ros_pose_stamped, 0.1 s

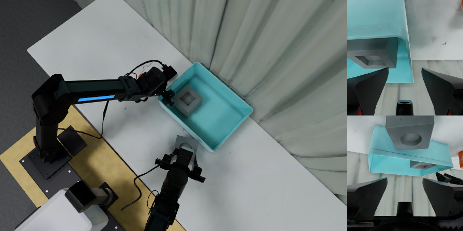R 363 -90 184, 74 35 -57, -44 90 -1, 61. L 505 165 121, 62 -6 -78, 6 100 -3, 54. Camera 239 -163 1101, 20 22 -96, 74 -67 0
right_pose: {position: {x: 0.3625, y: -0.0904, z: 0.1838}, orientation: {x: -0.200, y: 0.864, z: 0.100, w: 0.450}}
right_gripper: {position: 0.0607}
left_pose: {position: {x: 0.5048, y: 0.1648, z: 0.1213}, orientation: {x: 0.022, y: 0.943, z: -0.024, w: 0.332}}
left_gripper: {position: 0.0543}

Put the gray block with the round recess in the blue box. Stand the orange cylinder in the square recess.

right_pose: {position: {x: 0.3673, y: -0.0662, z: 0.1562}, orientation: {x: -0.227, y: 0.870, z: 0.105, w: 0.424}}
right_gripper: {position: 0.0537}
left_pose: {position: {x: 0.4990, y: 0.1844, z: 0.1288}, orientation: {x: 0.055, y: 0.915, z: -0.051, w: 0.397}}
left_gripper: {position: 0.0608}
